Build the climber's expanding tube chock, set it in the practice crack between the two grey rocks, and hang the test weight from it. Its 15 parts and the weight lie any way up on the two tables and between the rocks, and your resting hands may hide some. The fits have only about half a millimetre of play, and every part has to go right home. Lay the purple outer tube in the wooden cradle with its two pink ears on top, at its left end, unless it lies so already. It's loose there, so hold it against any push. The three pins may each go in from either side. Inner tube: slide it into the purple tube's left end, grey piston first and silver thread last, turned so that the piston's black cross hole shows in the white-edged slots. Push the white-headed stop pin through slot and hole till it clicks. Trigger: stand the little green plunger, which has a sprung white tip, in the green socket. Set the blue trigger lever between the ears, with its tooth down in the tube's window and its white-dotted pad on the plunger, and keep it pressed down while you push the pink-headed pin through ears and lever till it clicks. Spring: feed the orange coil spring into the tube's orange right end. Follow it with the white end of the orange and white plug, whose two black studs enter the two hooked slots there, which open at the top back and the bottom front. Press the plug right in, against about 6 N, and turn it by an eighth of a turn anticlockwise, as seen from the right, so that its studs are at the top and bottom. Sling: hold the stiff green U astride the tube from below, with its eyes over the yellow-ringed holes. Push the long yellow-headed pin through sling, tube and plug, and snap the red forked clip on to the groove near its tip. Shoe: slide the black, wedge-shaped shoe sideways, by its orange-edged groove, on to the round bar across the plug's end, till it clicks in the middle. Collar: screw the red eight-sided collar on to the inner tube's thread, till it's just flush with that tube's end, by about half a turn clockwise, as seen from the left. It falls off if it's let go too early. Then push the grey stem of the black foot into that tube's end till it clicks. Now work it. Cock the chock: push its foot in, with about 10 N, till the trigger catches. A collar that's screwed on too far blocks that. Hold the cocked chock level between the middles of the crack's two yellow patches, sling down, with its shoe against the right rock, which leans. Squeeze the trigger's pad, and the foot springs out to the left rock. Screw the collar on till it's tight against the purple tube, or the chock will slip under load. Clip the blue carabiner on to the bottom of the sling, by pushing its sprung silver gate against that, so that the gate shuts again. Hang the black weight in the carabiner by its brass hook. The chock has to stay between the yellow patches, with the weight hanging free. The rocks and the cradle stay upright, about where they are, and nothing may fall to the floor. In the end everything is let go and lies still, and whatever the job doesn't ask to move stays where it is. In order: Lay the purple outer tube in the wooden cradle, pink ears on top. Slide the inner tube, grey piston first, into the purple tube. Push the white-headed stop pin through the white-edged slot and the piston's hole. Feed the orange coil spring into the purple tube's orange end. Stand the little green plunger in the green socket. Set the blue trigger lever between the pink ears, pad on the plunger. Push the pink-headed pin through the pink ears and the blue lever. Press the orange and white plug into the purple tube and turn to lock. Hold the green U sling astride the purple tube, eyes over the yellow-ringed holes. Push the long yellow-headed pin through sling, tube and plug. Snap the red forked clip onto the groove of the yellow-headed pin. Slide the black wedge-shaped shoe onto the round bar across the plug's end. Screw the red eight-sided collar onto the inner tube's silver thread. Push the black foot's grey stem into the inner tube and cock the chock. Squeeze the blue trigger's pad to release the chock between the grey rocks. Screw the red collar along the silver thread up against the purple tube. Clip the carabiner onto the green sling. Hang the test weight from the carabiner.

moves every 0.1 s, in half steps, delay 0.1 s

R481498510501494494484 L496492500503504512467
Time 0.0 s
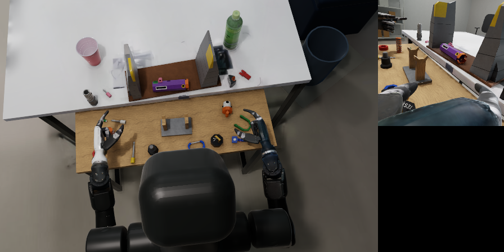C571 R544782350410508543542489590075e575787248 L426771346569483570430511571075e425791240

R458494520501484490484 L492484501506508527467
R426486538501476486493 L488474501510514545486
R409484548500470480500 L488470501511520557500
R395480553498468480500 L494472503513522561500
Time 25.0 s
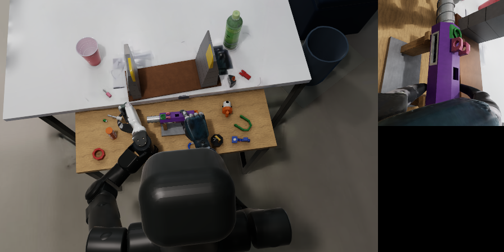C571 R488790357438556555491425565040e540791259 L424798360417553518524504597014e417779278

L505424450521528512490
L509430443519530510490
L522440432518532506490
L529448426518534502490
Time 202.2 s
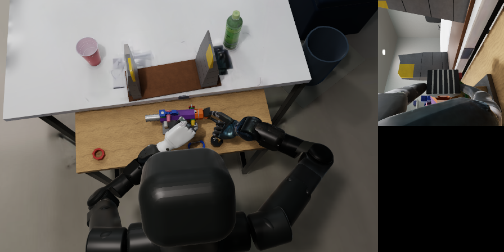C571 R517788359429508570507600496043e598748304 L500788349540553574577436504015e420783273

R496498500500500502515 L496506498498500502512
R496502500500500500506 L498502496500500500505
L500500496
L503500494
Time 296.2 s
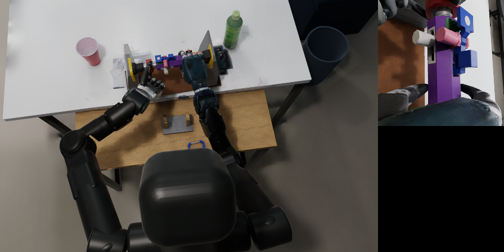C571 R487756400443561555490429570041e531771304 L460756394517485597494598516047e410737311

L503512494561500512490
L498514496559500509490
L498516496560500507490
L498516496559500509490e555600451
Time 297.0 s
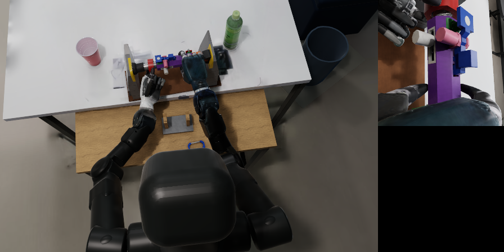C571 R487756400443561555490429570041e531771304 L461757395530418549481545587047e427769297

L500510502520498500490
L498508502503496494490
hold
hold
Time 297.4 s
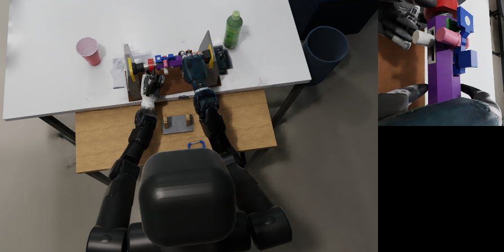C571 R487756400443561555490429570041e531771304 L461757395530412537480532593047e439771297

hold
hold
L498500502500500500532
L498498502500498500532
L500500502500498500518
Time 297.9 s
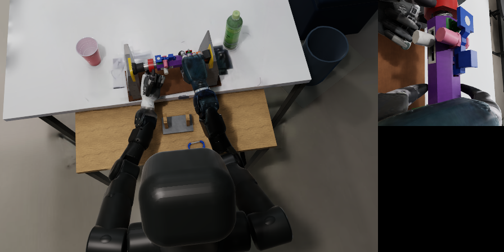C571 R487756400443561555490429570041e531771304 L461757395530412537480532593059e439771297

L502498500500500500505
L504498500
L504498500
L503510494
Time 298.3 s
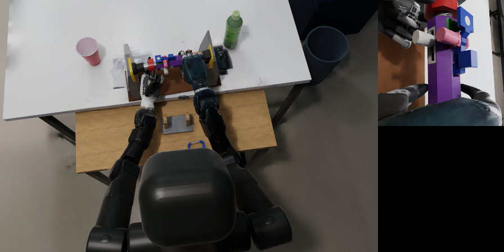C571 R487756400443561555490429570041e531771304 L460758395530412537478532592068e440772296

L503520488500500502500
L503524486480498498500e502536456
L499524488463498493500e489548439
L492508481459498488500
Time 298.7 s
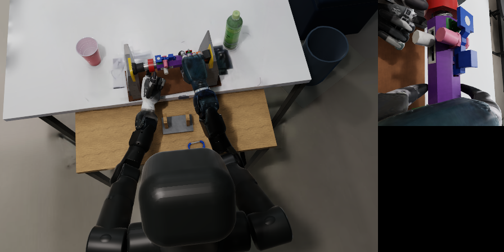C571 R487756400443561555490429570041e531771304 L461761394530416546478541589068e440775293

L495498484461498488500
L493488485463498491500
L499486488463500491500
L501480490463500491500
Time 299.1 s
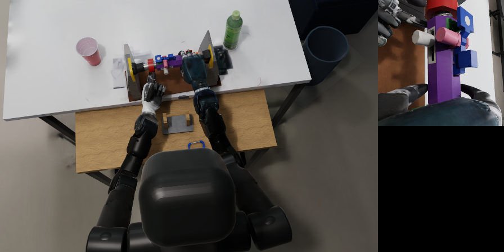C571 R487756400443561555490429570041e531771304 L461763392524433570481567571068e437779286

L501478492463500491500
L505474494465500491500
L508470497467500491500
L510472499465500489500e492462547
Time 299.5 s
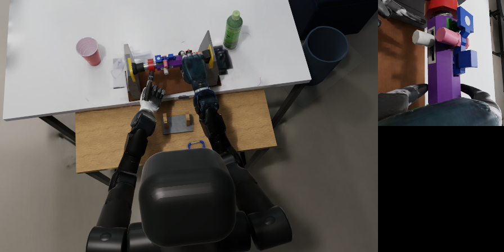C571 R487756400443561555490429570041e531771304 L460762390519455588485587547068e436777289

L504472500465498489500e370392585
L496470504464498495500
L475476508461498509500
L471468513463498509500
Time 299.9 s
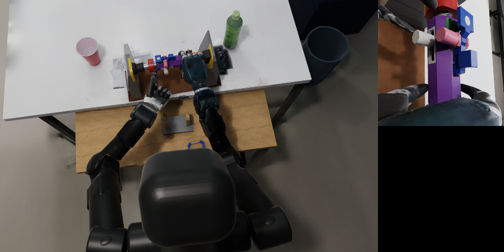C571 R487756400443561555490429570041e531771304 L464761388515481597498598519068e421760302

L482452518470500503500
L492464521470500499500
L490474525470500499500
L493480530486500501500
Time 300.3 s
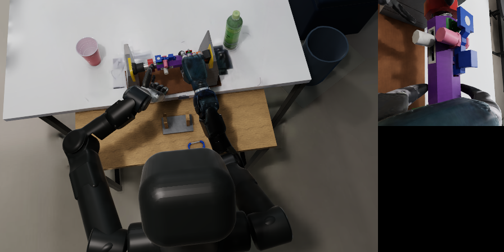C571 R487756400443561555490429570041e531771304 L462758390516508598499600492068e412734313

L493482532
L501498514
L506502505
L504500500
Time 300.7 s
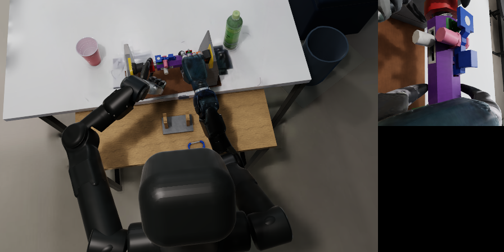C571 R487756400443561555490429570041e531771304 L460756394514512598499599488068e413728315

hold
hold
L502498500500502500460
L502498500500502500460
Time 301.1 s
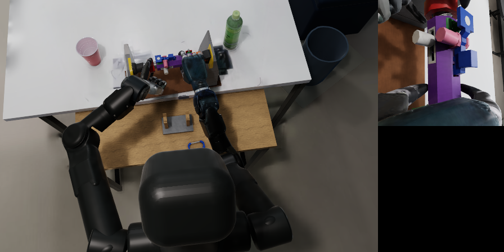C571 R487756400443561555490429570041e531771304 L461756394515512598499599488061e414728315

L500498502500500498478
L500498500500500498483
L500498500500500500483
L502500500500500500483e498490502
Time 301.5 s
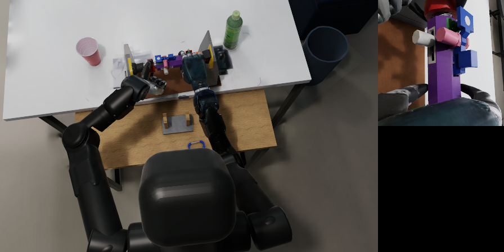C571 R487756400443561555490429570041e531771304 L461756394515512598498599488049e413728315

L498502500512500503490
L494502499526500506490
L496506498543500510490
L496508496553500511490
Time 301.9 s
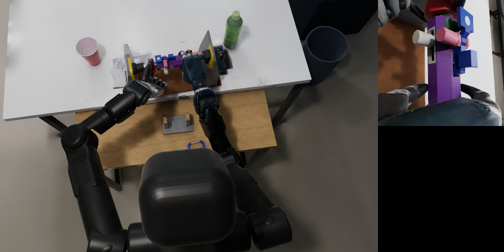C571 R487756400443561555490429570041e531771304 L462756394516500599495600501049e412731314

L501510494557500511490
L503510494557500509490
L503512494558500505490
L502512496558502507490
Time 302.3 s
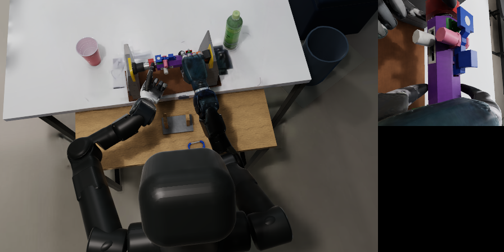C571 R487756400443561555490429570041e531771304 L462756394518465592486592537049e412745308

L500514498557500509490
L498514498555500509490
L496514498555500509490
L496514500555498509490
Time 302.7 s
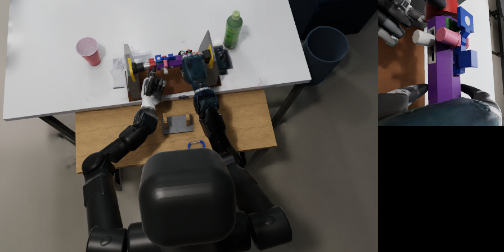C571 R487756400443561555491429569041e531771304 L462757395526428564480561576049e421763299

L496512502548498504490
L496510502538498501490
L496508502520498500490
L494506503503496494490
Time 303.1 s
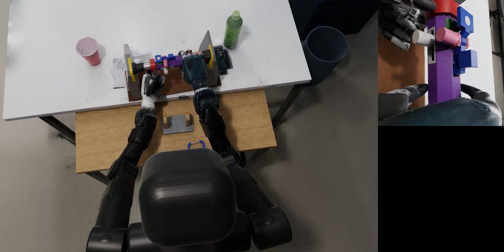C571 R487756400443561555490429570041e531771304 L462757395532413537479532592049e438771297

hold
hold
hold
L498500502500498500530
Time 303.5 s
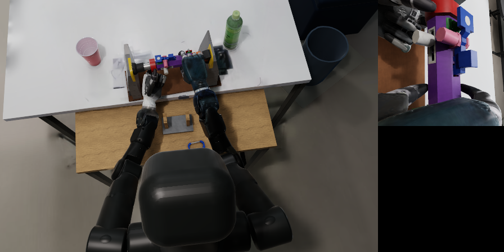C571 R487756400443561555490429570041e531771304 L462757395531412537479531593049e442771297

L498500502498500500530
L498500502500500500517
L500498500502500502505e508502499
hold
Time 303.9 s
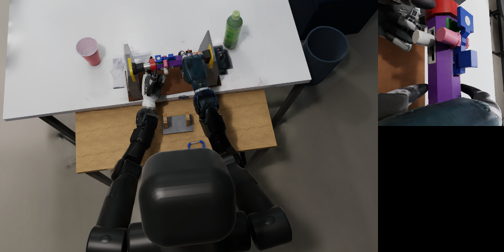C571 R487756400443561555490429570041e531771304 L462757396531413537477531592068e441771297

hold
L507514493
L505526484498502500500
L503530484478500496500
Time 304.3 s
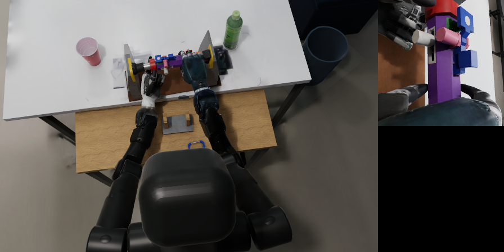C571 R487756400443561555490429570041e531771304 L462758395531412537478531592068e442772296

L499526486461498492500e492550437
L500506480461500492500e493544439
L484498482461494488500
L489490485461496490500
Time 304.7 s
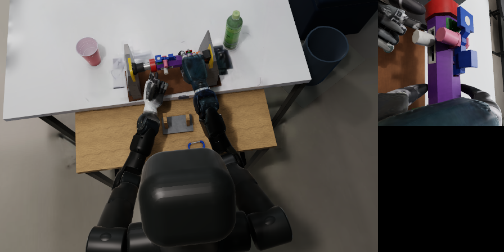C571 R487756400443561555490429570041e531771304 L464763393527424559480556581068e441779288

L491484489463496493500
L493476493465496493500
L494474495463496491500
L496470498465498491500
